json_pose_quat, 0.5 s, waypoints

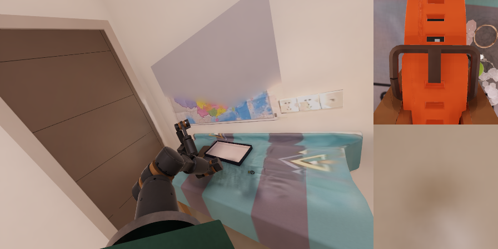R 515 -419 -253, 54 1 -84, -2 -100 -2, 72. L 226 834 80, 0 0 -100, 73 68 0, 12. Base. Head 77 37. Camera 199 39 609, 11 94 -31, 90 -23 -38
{"right": {"position": [0.515, -0.419, -0.253], "rotation": [0.007, -0.960, 0.014, -0.280], "gripper": 0.072}, "left": {"position": [0.226, 0.834, 0.080], "rotation": [0.000, -0.401, -0.916, -0.001], "gripper": 0.012}, "base": [0.000, 0.000, 0.000], "head": [1.343, 0.645]}

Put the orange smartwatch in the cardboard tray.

{"right": {"rotation": [0.007, -0.960, 0.014, -0.281]}, "left": {"position": [0.226, 0.835, 0.093], "rotation": [0.000, -0.400, -0.917, -0.004], "gripper": 0.001}, "head": [1.340, 0.646]}
